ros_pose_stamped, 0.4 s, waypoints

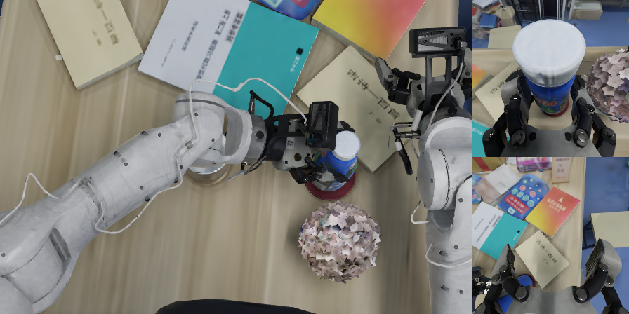R 568 -242 236, 83 13 -54, 15 -99 -1, 120. L 428 -151 141, 0 -93 -37, -100 0 0, 61. Camera 190 -3 1298, 19 2 -98, 9 -100 0
right_pose: {position: {x: 0.5681, y: -0.2417, z: 0.2362}, orientation: {x: -0.874, y: -0.063, z: -0.480, w: 0.043}}
right_gripper: {position: 0.1202}
left_pose: {position: {x: 0.4283, y: -0.1507, z: 0.1407}, orientation: {x: 0.588, y: -0.584, z: 0.396, w: 0.396}}
left_gripper: {position: 0.0610}

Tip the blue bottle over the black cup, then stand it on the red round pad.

left_pose: {position: {x: 0.4276, y: -0.1526, z: 0.1407}, orientation: {x: 0.587, y: -0.585, z: 0.395, w: 0.396}}
left_gripper: {position: 0.0272}
